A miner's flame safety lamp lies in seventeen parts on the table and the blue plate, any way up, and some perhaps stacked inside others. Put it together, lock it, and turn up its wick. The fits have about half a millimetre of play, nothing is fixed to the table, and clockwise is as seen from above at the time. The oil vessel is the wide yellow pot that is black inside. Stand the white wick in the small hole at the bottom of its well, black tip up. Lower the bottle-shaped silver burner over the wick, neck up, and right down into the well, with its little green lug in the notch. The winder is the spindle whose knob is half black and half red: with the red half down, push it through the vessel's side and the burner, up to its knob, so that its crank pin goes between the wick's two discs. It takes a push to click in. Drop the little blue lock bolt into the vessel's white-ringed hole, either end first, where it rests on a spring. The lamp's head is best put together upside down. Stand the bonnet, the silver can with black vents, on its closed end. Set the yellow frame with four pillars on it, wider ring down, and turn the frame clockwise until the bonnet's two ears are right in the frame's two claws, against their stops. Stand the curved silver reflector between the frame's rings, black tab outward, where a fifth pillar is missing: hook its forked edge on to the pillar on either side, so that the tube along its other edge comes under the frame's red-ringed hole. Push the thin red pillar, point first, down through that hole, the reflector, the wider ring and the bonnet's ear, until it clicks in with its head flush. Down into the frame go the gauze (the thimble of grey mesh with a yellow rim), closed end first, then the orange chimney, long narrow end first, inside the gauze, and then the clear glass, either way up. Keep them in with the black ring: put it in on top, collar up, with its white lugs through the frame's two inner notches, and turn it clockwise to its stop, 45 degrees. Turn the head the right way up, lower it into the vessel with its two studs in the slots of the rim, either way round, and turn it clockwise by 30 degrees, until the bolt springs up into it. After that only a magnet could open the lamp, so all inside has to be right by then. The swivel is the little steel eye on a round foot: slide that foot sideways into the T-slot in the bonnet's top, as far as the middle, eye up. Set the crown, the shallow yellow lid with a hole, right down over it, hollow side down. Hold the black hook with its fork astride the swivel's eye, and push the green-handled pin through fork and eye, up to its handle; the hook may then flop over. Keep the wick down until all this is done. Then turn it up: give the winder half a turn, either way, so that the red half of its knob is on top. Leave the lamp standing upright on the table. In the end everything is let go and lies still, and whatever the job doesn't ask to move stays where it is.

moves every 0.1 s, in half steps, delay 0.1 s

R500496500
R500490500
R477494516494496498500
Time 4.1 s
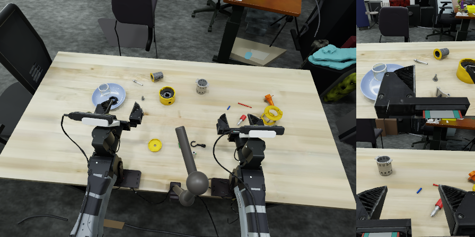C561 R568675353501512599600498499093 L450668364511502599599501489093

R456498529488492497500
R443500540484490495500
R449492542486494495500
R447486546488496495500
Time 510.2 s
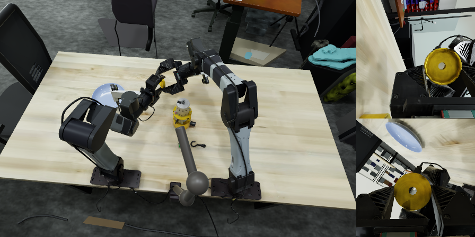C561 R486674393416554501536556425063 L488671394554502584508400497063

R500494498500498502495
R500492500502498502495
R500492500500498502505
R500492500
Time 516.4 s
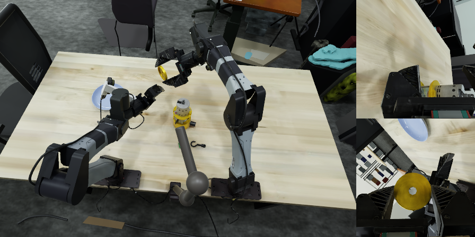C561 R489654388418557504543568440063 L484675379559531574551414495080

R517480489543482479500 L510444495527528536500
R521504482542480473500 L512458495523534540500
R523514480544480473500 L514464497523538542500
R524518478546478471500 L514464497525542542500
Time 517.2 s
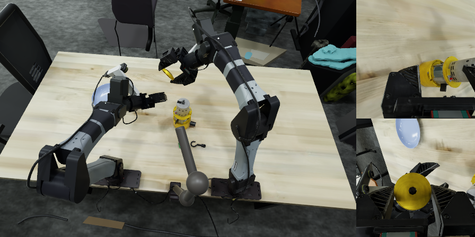C561 R495649381428567515565574482063 L485676373564555553575440472080

R527528486546480471500 L516454495532552528500
R529528484544480471500 L516454495532554524500
R529528484544480469500 L514456493532556522500
R529530484542480469500 L514456495533558518500
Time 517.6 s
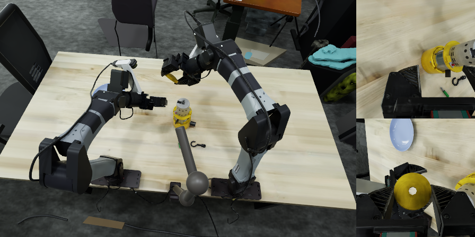C561 R498649377433570524573568507063 L486676369567563539573453452080

R529532484542480469500 L516456495533558514500
R529532486542480469500 L518458493535560509500
R529532486542482467500 L518458493534560505500
R529532486542482467500 L518460493534560501500
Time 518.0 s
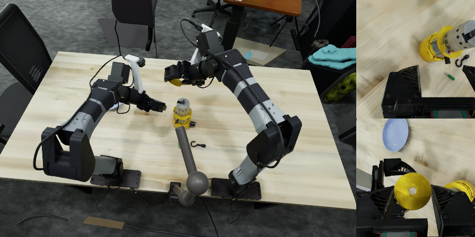C561 R502649374437570533578556529063 L487675365569568524561462431080

R529532486542482467500 L518458495536560497500
R531532488542482467500 L518460493538560493500
R531534488542482467500 L518460493537560489500
R529540486540482467500 L518460493537560485500
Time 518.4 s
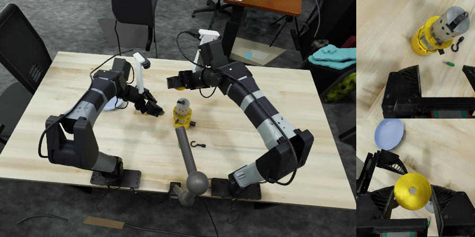C561 R505649370441568543579538549063 L488674361572568508540467415080

R529546486540482467500 L518460495539558481500
R529556486540484467500 L518462495540556475500
R529564488540484467500 L520462493542556473500
R523576492526488470500 L520462497540548471500
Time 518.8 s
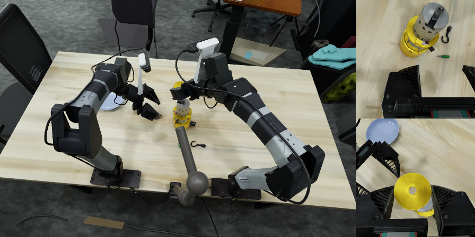C561 R508651367442562553576516563063 L489673357576564493514473405080

R518580499514492473500 L520464503538538473500
R512578503504496478500 L517464507532528476500
R510570503501500482500 L515466507526522478500
R508560503501500486500 L513470509521516480500
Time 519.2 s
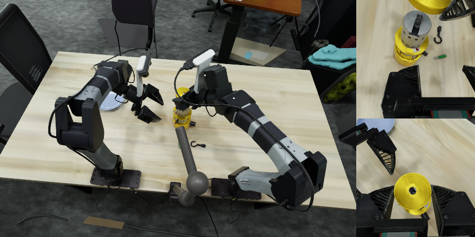C561 R510658366445562556572503569063 L491672354579559485493483402080

R506554504501502488500 L513472509519512483500
R508546503499502488500 L511472511515508485500
R508538501497502490500 L511474507515512483500
R508532503497504492500 L510476503517516481500
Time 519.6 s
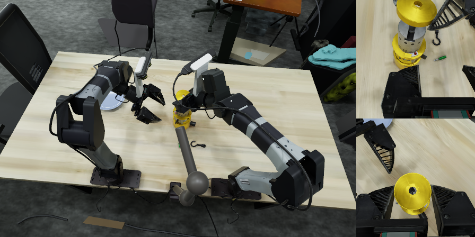C561 R510661366446562556572500570063 L491671353580557482486488402080

R506532504497504492500 L512478501522520478500
R508532503497504492500 L510478503522518478500
R508532503497504492500 L511476509521512480500
R506528502498502494500 L509478513515506485500
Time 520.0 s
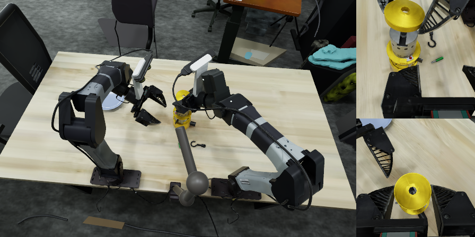C561 R510662366446563556572499570063 L492671350581553477476493403080

R502518502 L507478516511502487500
R500512502 L507478516507500489500
R498508502 L507478516507500489500
R498508502 L507478516507498491500
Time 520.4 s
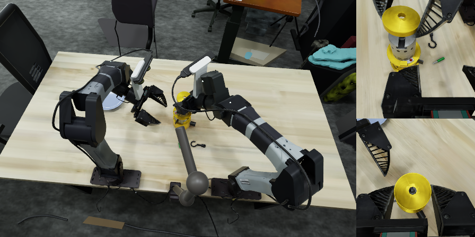C561 R511664366448564557572498569063 L492671351582552476474497404080

R498508500 L505482512505498492500
R500506500 L505488508
L502492506
L502496502
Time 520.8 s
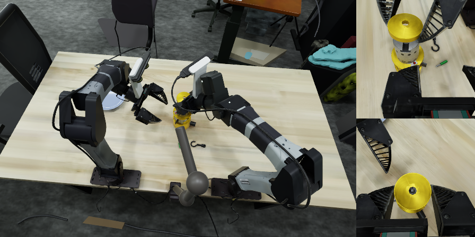C561 R511665366448564556572498569063 L493669352584549478475500403080

hold
hold
hold
R500510502496500498500
R498518502494502496500
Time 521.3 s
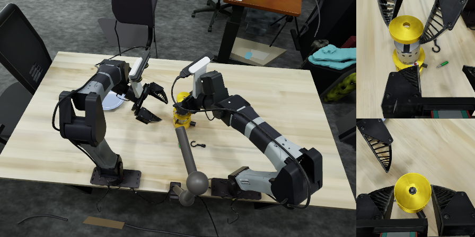C561 R511665366448565556572498569063 L493669352584549478475500403080

R498520502494500496500
R500516502494500496500
R500510500
R500510500496500498500
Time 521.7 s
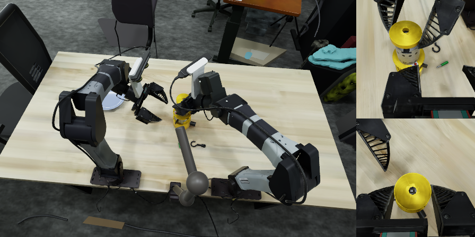C561 R511669366449567554572499569063 L493669352584549478475500403080

R500512498496500496500
R500516498494500496500
R500512498
R500504498
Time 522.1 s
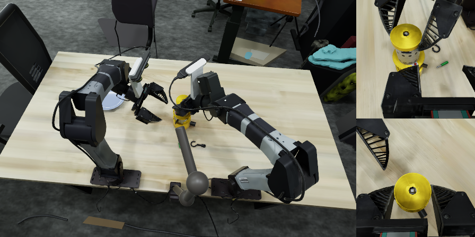C561 R511671366450569552572499569063 L493669352584549478475500403080

hold
hold
hold
hold
hold
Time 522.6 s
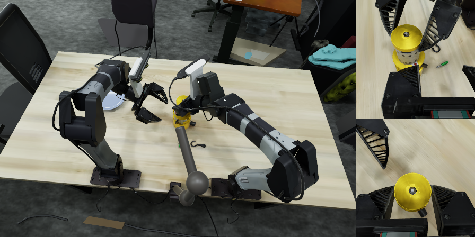C561 R511671366450570552572500569063 L493669352584549478475500403080

R498496500
R498496500
R498494502
R500494502
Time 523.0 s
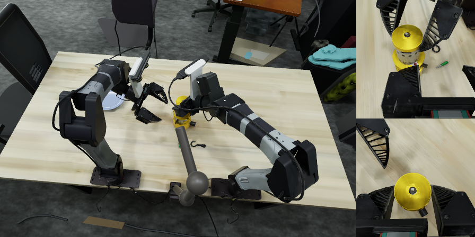C561 R511672366451570551572500570063 L493669352584549478475500403080

R500494502
R500494502
R498494502
R498494502
R498494502
R500494502
R500494502
R500496502
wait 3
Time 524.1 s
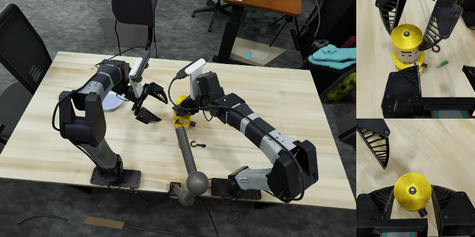C561 R510671366451570552572499570063 L493669352584549478475500403080

R500504500
R500510502498500498500
R500514502
R498518502496500496500
R498520502494500496500
R498520502494500496500
R498520502
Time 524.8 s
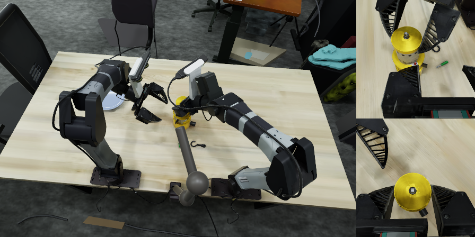C561 R510673366452572550572500570063 L493669352584549478475500403080

R500518502
R500518502
R500518500
R500510500
R502504498500500500500
hold
R502504500
hold
R502504498
R502504498
R502504500
R502504498
R502504498
R502504498
R502504498
R502504498
R502504498
R502504498
R502504498
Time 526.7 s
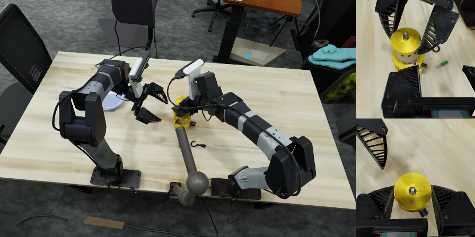C561 R510674367452572550572500570063 L493669352584549478475500403080

R500504498
R500504498
hold
R502504500
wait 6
R500502498498500500524
R500504500498500500524
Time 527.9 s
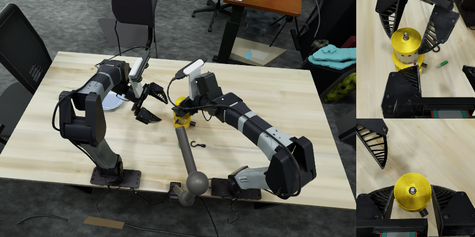C561 R510674366451572550572500570067 L493669352584549478475500403080

R500500500500500500513
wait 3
R500482504502500504500
R501466508507502508500
R506450504507500508500
R512434499507500508500
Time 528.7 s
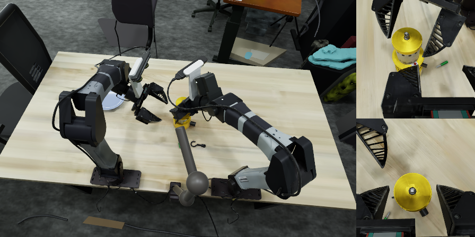C561 R510674366451572549572501570086 L493669352584549478475500403080

R523412484504496502500
R526392472506490498500
R528416470501480490500
R526448470497472482500
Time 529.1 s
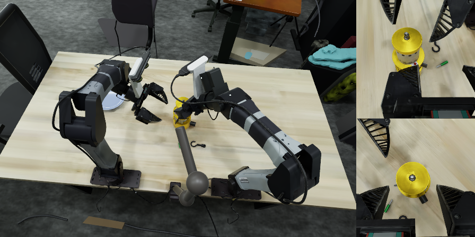C561 R515667361454577544571502571086 L493669352584549478475500403080

R534470467492468473495
R538474465492466469495
R538468465494464468490
R538464465496462470490
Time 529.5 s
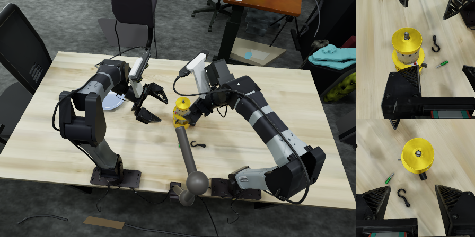C561 R522664352462588528560500580080 L493669352584549478475500403080

R531480464498460470490
R529496460498458470490
R525526464498466476490
R520548472501472482490
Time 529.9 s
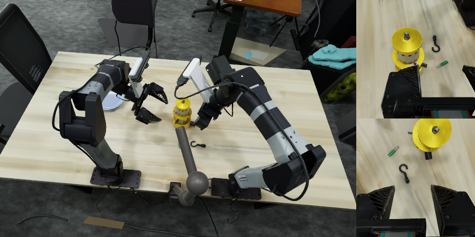C561 R528663343472595515543498590064 L493669352584549478475500403080

R522568468499478484490
R518552471499484488490
R514550477501486490490
R511558483503486492490
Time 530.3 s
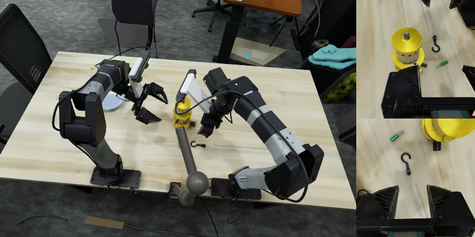C561 R532674339479597510534498594049 L493669352584549478475500403080

R514574479499486488490
R513550483497488490490
R511546485497490490490
R507550487497490492494
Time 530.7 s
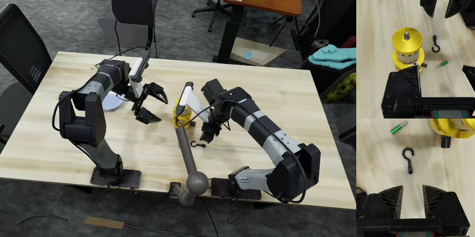C561 R534684336483598507529498596033 L493669352584549478475500403080

R507542485495492492500
R507540485495490492500
R505540492495492492500
R507546487493492490500
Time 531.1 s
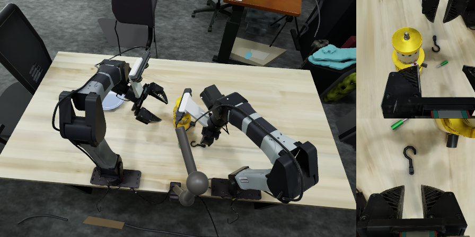C561 R535691334486599505526499597030 L493669352584549478475500403080

R505536490493492492500
R502528494498494496500
R498524498500494498500
R498524498
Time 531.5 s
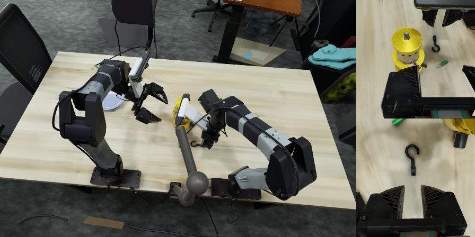C561 R536697333488599502524501597030 L493669352584549478475500403080

R498522498500496498500
R500522498
R500522496502496498500
R498522498
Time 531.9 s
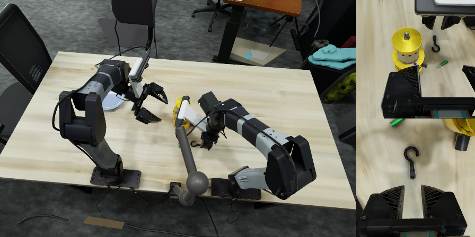C561 R536700334488599503523500597030 L493669352584549478475500403080

R500516496
R500508498
R500506496
R498504498
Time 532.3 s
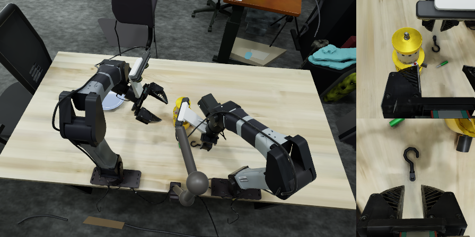C561 R536702334488599504523499597030 L493669352584549478475500403080

R498504496
R498504498
hold
hold
hold
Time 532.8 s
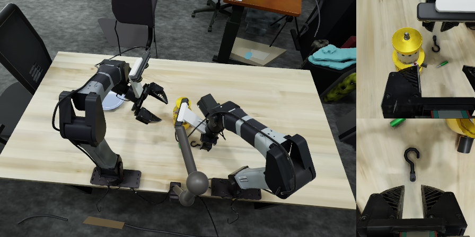C561 R535702334489599504522499598030 L493669352584549478475500403080

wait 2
R502520504
R506534506
R510538501
R506532498
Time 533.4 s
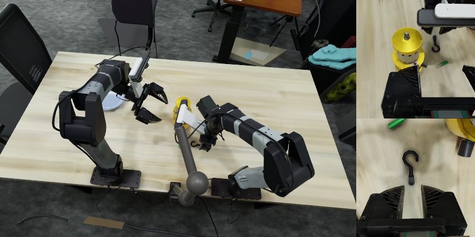C561 R535706334488599504520498598030 L493669352584549478475500403080

R500526500498500500500
R498522498
R498516496498498500500
R498514498
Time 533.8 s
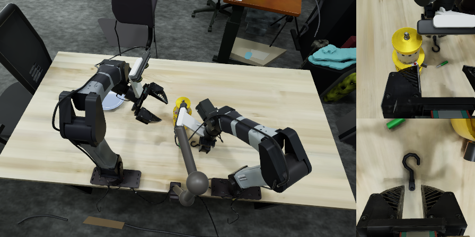C561 R535711334489599503520499598030 L493669352584549478475500403080

R498514498
R498516498
R498518496
R500514496
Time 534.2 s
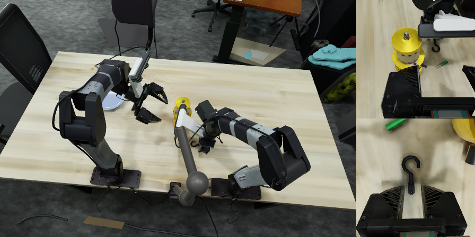C561 R535713335488599504518498598030 L493669352584549478475500403080

R503512492
R506508494496506498500
R505508492496506498500
R506508494496506498500
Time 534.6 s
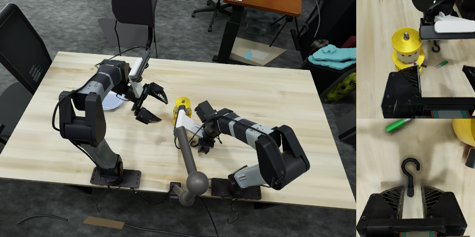C561 R534714335488599505517497599030 L493669352584549478475500403080

R506506494496506498500
R504504496496506498500
R504502498498506500500
R504502498498506500500
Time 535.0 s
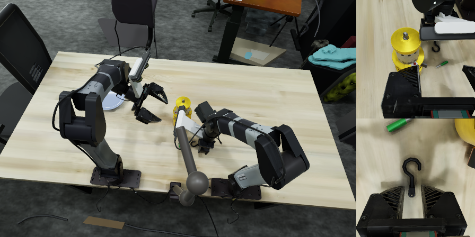C561 R534714334488599504517498599030 L493669352584549478475500403080

R504502498498506500495
R504502498498506500495
R504502498498506498490
R504502500498504498490
R504502502500504498490
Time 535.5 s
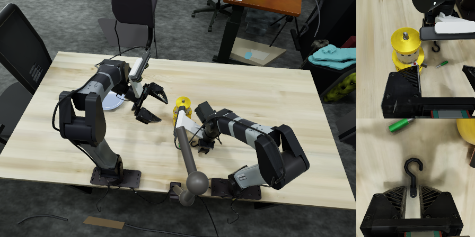C561 R534714333487599503517499599020 L493669352584549478475500403080

R504502504500504498491
R504502506502504498493
R504502506502504498494
R504502506502504498495
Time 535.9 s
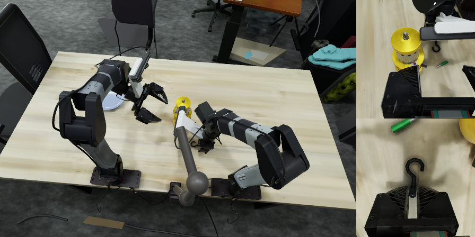C561 R534714333487599502518501598013 L493669352584549478475500403080

R504502506502504498495
R504502506502504498505 L496500504502502504500
R504502506 L494500506504502506500
R509502509 L478484524505500508495
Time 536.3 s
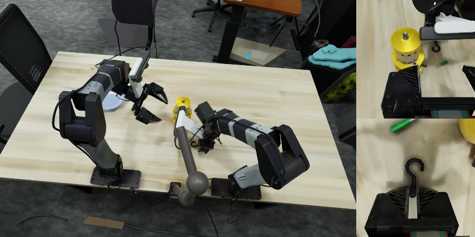C561 R534714333487599502518501598012 L493669352584550478475500403080

R513502511502506498500 L461464539505496508495
R511502511502506498500 L490462559505492508490
R511502509 L527476564501490510490
R511502509 L542488549491490511490
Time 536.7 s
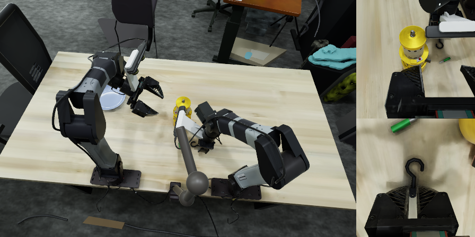C561 R534714333487599502518501598012 L490663357583553482478502403070

R511502509 L550486548483482511490
R511502511 L552484558479476514490
R511502509 L550482556479476512490
R511502509 L550484558475474514490
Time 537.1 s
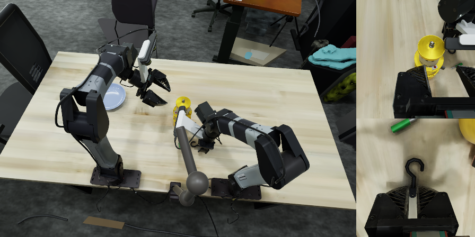C561 R534714333487599502518501598012 L498660365582556487483501401055

R511502509 L553484562475472514490
R511502509 L555484566479472514490
R511502509 L555484566477472516490
R511502509 L555484568477470516490
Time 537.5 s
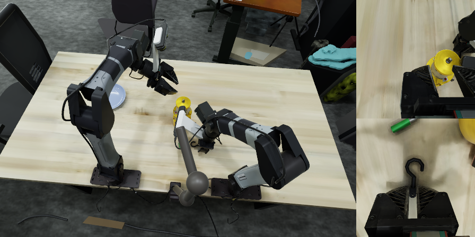C561 R534714333487599502518501598012 L507655374580559492494493400040

R511502509 L551490562479472516490
R511502509 L551494560481472515490
R511502509 L553492564483472515494
R511502509 L558518556483478511500
